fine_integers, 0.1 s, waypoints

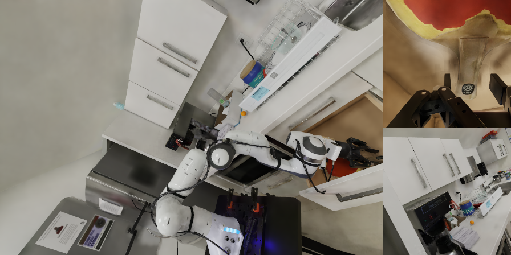R 456 -423 -355, -3 -46 -89, 100 -8 0, 54. Camera -12 -769 512, 50 85 -16, 31 -34 -89
45615,-42255,-35498,20366,18851,-4940,5396

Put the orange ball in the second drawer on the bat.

45470,-42092,-30905,20333,18882,-4967,5352
